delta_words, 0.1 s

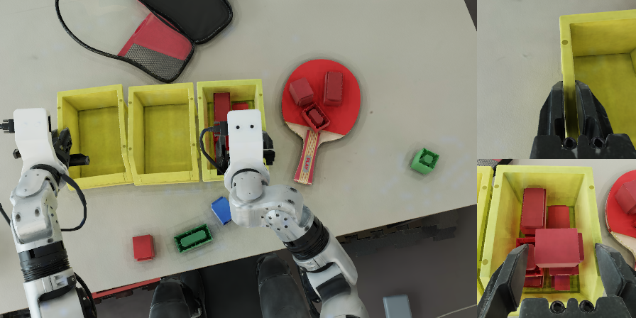R 8 742 242, -4 61 79, 100 -1 6, 62. L -314 766 257, -8 60 80, 100 0 10, 11. Camera 838, 0 96 26, 100 0 0

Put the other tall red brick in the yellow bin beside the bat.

R up 2 tipaway 0 open 1 L right 0 tipaway 0 close 11
